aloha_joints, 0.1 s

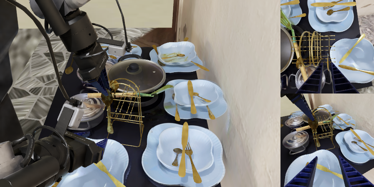R joints 10 -40 -8 -125 -93 63 -149, 309 -143 185, 40 82 -41, 90 -44 0, 51. L joints -88 41 -67 -125 66 94 -4, 326 10 217, 39 -8 -92, -19 -98 0, 20. Camera 416 -605 692, 1 78 -62, 100 -1 0
[-1.533, 0.711, -1.176, -2.190, 1.144, 1.644, -0.061, 0.20, 0.179, -0.702, -0.140, -2.180, -1.625, 1.101, -2.597, 0.50]

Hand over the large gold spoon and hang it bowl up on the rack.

[-1.610, 0.778, -1.121, -2.212, 1.259, 1.628, -0.001, 0.20, 0.179, -0.702, -0.140, -2.180, -1.625, 1.101, -2.597, 0.50]
